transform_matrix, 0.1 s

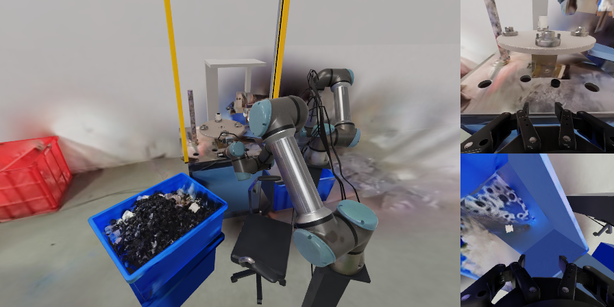R 24 -689 417, 42 21 -88, 17 94 30, 70. L 558 -198 656, 36 -72 -59, -89 -45 1, 55. Camera 292 887 1325, 19 -84 -51, -98 -22 0
right matrix: -0.893 0.168 0.418 0.024 0.276 0.938 0.211 -0.689 -0.356 0.304 -0.883 0.417; gripper: 0.070
left matrix: 0.270 -0.893 0.360 0.558 -0.524 -0.450 -0.724 -0.198 0.808 0.007 -0.589 0.656; gripper: 0.055

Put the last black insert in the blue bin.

right matrix: -0.893 0.169 0.418 0.024 0.276 0.937 0.212 -0.688 -0.356 0.305 -0.883 0.417
left matrix: 0.261 -0.897 0.357 0.534 -0.518 -0.443 -0.732 -0.255 0.815 0.006 -0.580 0.665; gripper: 0.054
